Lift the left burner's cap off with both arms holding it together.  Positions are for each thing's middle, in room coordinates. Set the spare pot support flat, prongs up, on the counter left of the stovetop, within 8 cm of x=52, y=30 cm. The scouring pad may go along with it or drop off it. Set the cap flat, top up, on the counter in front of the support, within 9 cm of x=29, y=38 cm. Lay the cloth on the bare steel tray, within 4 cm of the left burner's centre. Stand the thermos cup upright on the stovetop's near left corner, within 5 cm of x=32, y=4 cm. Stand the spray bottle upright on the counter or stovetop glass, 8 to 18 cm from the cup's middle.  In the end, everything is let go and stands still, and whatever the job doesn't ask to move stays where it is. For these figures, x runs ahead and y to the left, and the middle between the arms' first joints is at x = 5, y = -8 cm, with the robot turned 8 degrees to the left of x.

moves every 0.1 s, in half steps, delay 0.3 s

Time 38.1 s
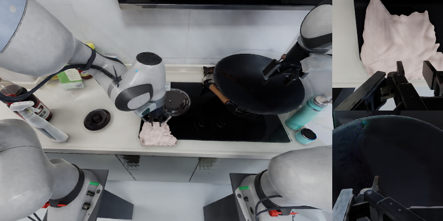C553 R607610359491599507400491498087e596519238 L486652341500600502599501488032e414510287

R619490416513510518500 L511502498496506499500
R614490411515510519500 L511500498496504499500
R608488410515508519500 L511500498
R606488412515508519500 L509502495
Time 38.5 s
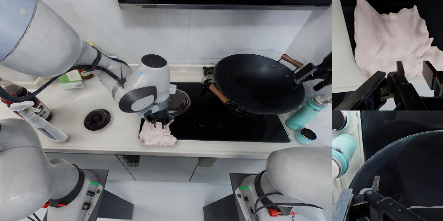C553 R631609349487599509401486505087e595521234 L487652341499600502598501483032e415511288

R605494414515508519500 L505502497
R607500418515510519500
R601534429514508516500
R594566442510504514500 L496498497
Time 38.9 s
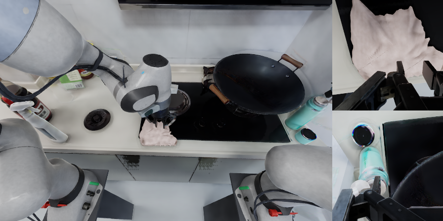C553 R651608336481597515403479512087e594523230 L489653341500600501598500481032e416511288

R568610468506500511500 L496496497
R547640499503498507500 L496496497
R518660525501496504500 L498496498
R496670538500494502500 L498496498
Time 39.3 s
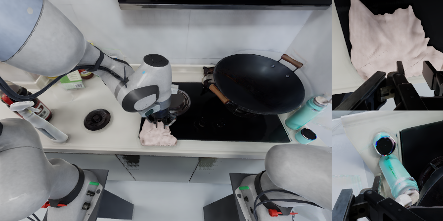C553 R667614323476594522406472517087e598524230 L489653341500600500598500482032e417511289

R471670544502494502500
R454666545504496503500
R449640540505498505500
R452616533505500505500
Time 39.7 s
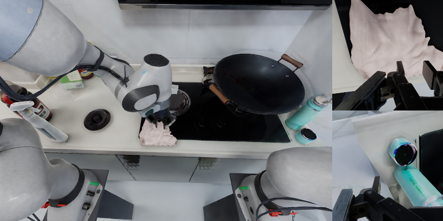C553 R672636326476595520405473516087e608521240 L489653340499600500598501482032e417511289

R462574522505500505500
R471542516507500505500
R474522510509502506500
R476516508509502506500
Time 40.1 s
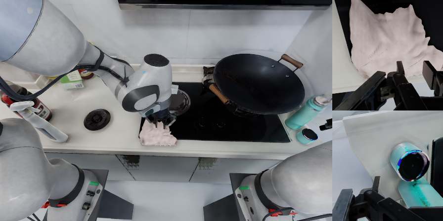C553 R668654330476595518405473515087e616519251 L489653340499600500598501482032e417511289

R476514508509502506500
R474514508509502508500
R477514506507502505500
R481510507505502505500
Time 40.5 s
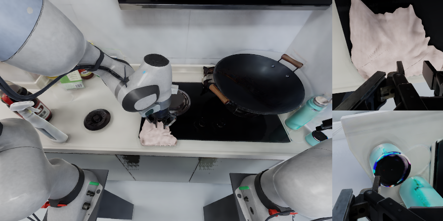C553 R668655330476595519405473515087e617519253 L489653340499600500598501482032e416511289

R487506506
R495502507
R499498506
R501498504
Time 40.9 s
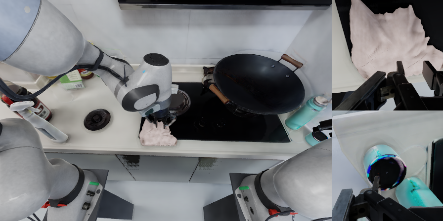C553 R665657331474594521406471515087e618519253 L489652340500600500598500482032e416511288

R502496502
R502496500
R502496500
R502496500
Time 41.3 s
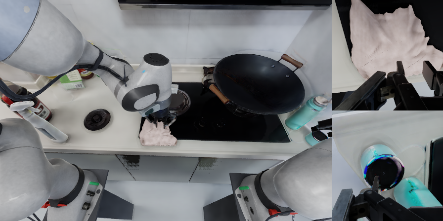C553 R665657331474594522406471515087e618519253 L488652340499600500598501482032e416511288

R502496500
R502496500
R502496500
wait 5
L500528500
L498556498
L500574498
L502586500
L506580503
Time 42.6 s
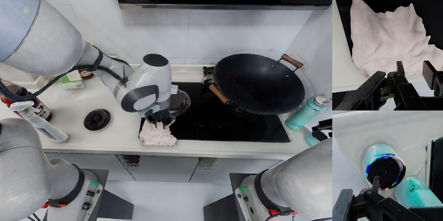C553 R665657331474594522406471515087e618519253 L488653340500600500598500482032e417511289

L509570506
L511560506
L513554508
L513542508
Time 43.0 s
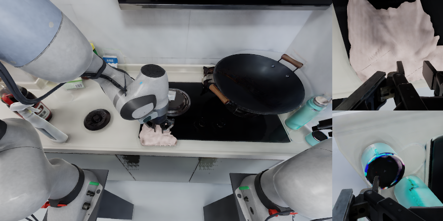C553 R665656331474594522406470515087e618520252 L486662339500600500598500482032e421512292

L513532508
L513524508500500500468
L515520508500500500468
L515520508500500500470
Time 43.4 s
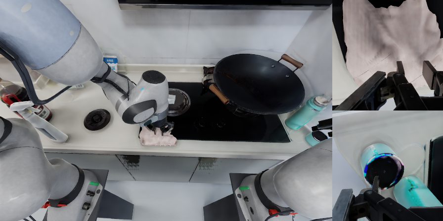C553 R665656331474594522406470515087e618520252 L486666338500600500598500482032e425513295

L513520508500500500486
L513518508498500500491
L511516508498500502491
L507498507500500502491
